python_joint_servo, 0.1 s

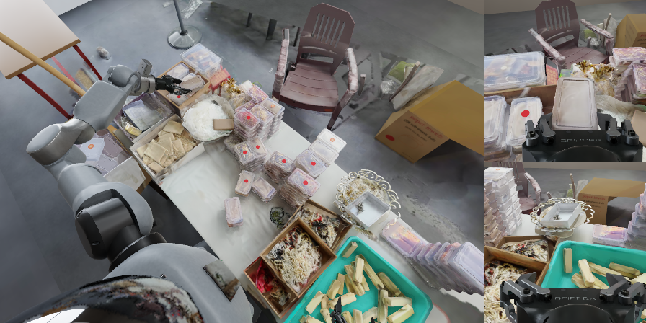R joints -120 73 70 134 20 -33 -37, 302 -340 249, 79 22 -58, 25 -97 -2, 102. L joints 101 -21 -63 -62 -49 20 43, 472 723 253, 78 -8 -62, -11 -99 0, 66. Camera 131 -9 1067, 29 30 -91, 72 -69 0
right.servo_j([-2.087, 1.280, 1.230, 2.341, 0.348, -0.574, -0.654])
right.gripper.move(0.102)
left.servo_j([1.757, -0.360, -1.093, -1.090, -0.859, 0.342, 0.757])
left.gripper.move(0.066)

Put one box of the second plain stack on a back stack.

left.servo_j([1.660, -0.335, -1.006, -1.012, -0.900, 0.365, 0.696])
left.gripper.move(0.052)
